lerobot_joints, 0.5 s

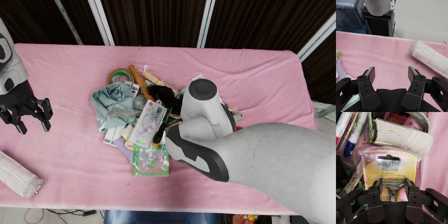R joints 4 22 15 -131 -10 149 44, 489 -68 60, -4 -1 -100, -87 -48 4, 38. L joints 13 12 6 -113 3 90 142, 407 409 233, -56 -12 -82, -20 98 0, 59. Camera 252 5 859, 36 2 -93, 8 -100 1
{"right_j1.pos": 4.5, "right_j2.pos": 21.6, "right_j3.pos": 15.0, "right_j4.pos": -130.8, "right_j5.pos": -10.3, "right_j6.pos": 149.2, "right_j7.pos": 43.5, "right_grip.pos": 45, "left_j1.pos": 13.2, "left_j2.pos": 12.0, "left_j3.pos": 6.3, "left_j4.pos": -113.2, "left_j5.pos": 3.1, "left_j6.pos": 90.5, "left_j7.pos": 142.0, "left_grip.pos": 70}

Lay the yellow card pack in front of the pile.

{"right_j1.pos": 3.0, "right_j2.pos": 16.4, "right_j3.pos": 16.7, "right_j4.pos": -133.3, "right_j5.pos": -7.9, "right_j6.pos": 147.8, "right_j7.pos": 41.0, "right_grip.pos": 0, "left_j1.pos": 13.2, "left_j2.pos": 12.0, "left_j3.pos": 6.3, "left_j4.pos": -113.2, "left_j5.pos": 3.1, "left_j6.pos": 90.5, "left_j7.pos": 142.0, "left_grip.pos": 70}
